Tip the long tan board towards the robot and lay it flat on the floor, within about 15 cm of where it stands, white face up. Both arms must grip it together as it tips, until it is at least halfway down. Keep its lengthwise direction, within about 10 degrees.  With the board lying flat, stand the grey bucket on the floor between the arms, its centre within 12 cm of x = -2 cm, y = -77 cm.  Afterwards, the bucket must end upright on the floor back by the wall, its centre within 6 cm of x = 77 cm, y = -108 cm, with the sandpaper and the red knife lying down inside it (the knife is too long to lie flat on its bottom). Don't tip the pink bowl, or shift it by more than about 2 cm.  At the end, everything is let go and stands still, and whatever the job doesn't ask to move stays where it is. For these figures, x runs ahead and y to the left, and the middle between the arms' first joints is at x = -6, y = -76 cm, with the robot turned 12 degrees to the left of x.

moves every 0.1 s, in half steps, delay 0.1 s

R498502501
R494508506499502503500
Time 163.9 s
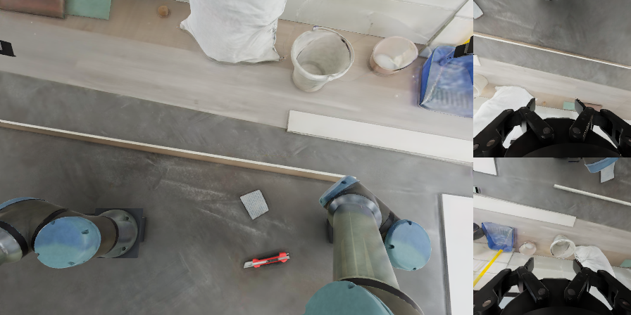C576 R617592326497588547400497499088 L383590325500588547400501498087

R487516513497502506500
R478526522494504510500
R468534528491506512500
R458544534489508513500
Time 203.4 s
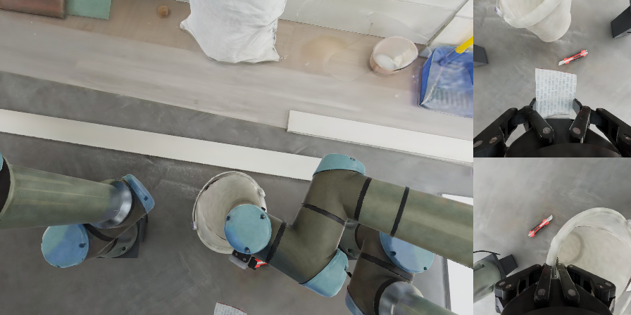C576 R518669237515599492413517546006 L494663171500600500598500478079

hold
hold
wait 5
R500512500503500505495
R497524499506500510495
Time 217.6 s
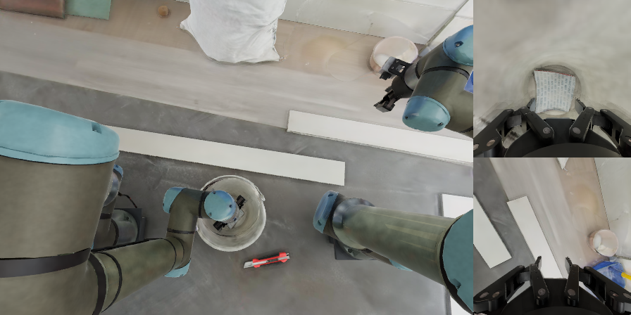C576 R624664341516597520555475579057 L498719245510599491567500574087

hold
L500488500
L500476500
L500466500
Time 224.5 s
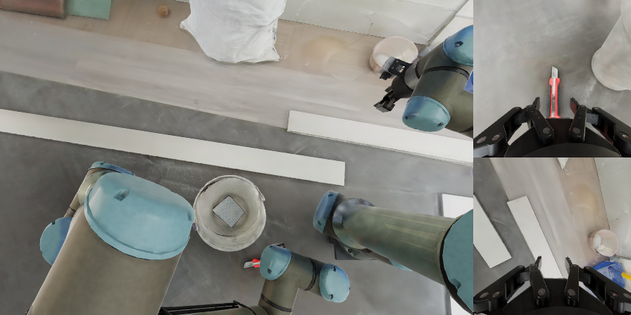C576 R624664341516597520555475579057 L533714203470595493479500598059

L496516498
L499514498
L499512498
L497510499
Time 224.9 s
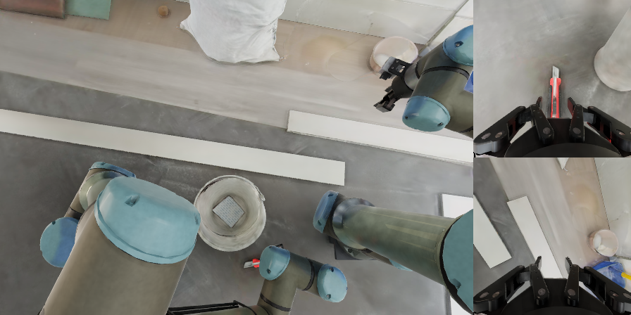C576 R624664341516597520555475579057 L532716203470595494479500598060

L497508499
L498508501
L500510500
L500510500
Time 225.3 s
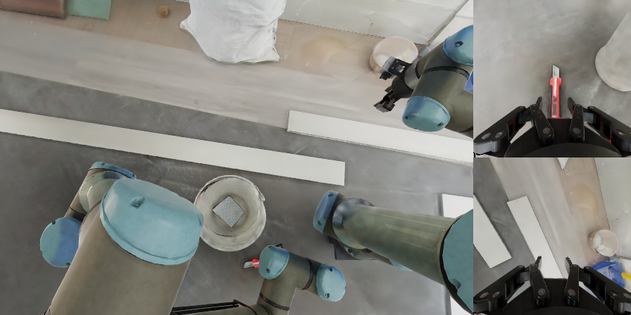C576 R624664341516597520555475579057 L532717203470595494479500598060

L500508500
L500506500
L500506500
L500506500
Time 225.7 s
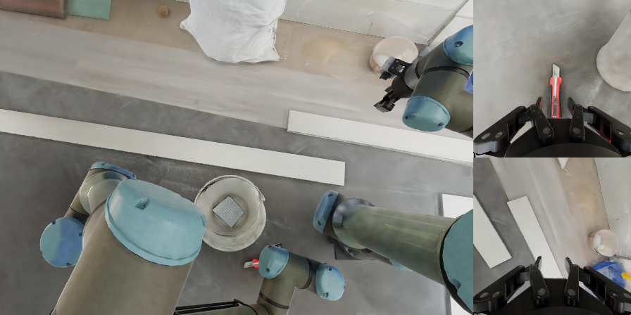C576 R624664341516597520555475579057 L532719203470595494479500598060

L500506500
L500506500
L500506500
L500506500
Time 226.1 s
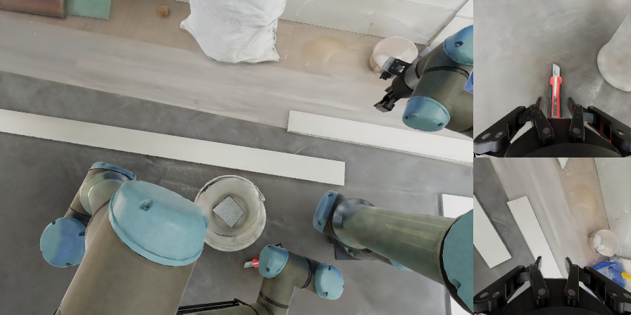C576 R624664341516597520555475579057 L532720203470595494479500598060

L500506500
L500506500
L498506501
L500506500
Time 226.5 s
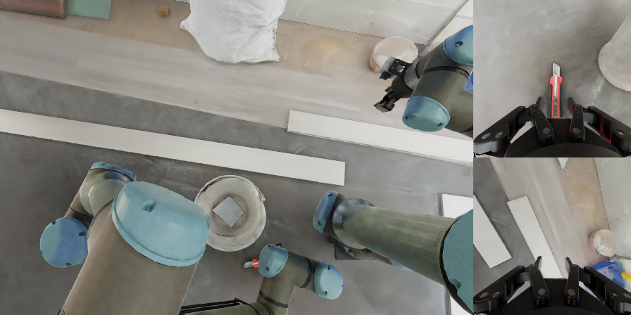C576 R624664341516597520555475579057 L532721203470595494479500598060

L498504501
hold
hold
hold
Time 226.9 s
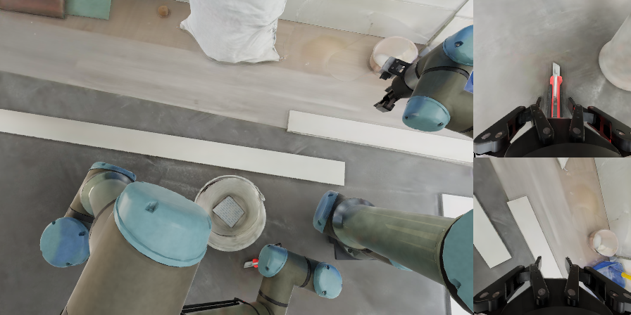C576 R624664341516597520555475579057 L532721203469595494479500598060

L500500500500500500460
L500498500500500500460
L500498500500500500460
L500498500500500500460
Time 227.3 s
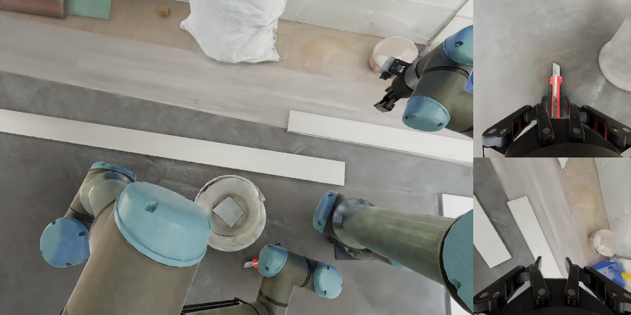C576 R624664341516597520555475579057 L532721203469595494479500598038

L500494500500500500466
L500490500500500500466
L500482500500500500466
L500476500
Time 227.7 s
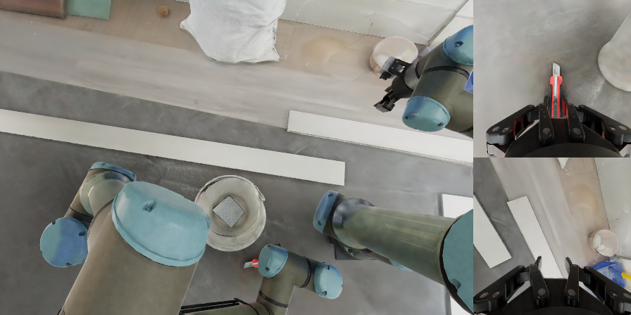C576 R624664341516597520555475579057 L532720203469595494479500598033

L502468499
L502466499
L502464499
L502464499
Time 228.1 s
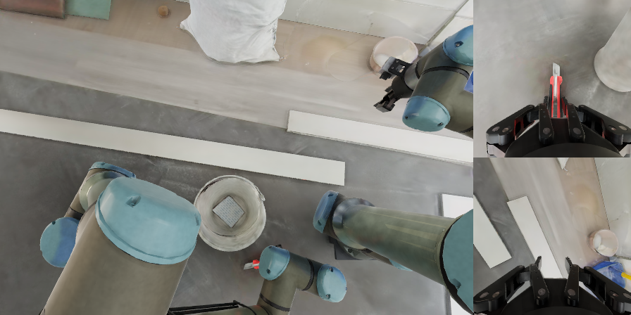C576 R624664341516597520555475579057 L532715203469595494479499598033

L502476499
L502488499
hold
hold
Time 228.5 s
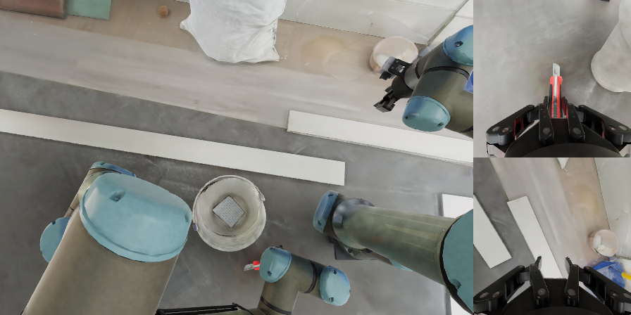C576 R624664341516597520555475579057 L532712203469595494479500598033

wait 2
L503480498502496496490
L510428497511486487490
L514364496520472474490
L511316498525460464490
L501304502522456459490
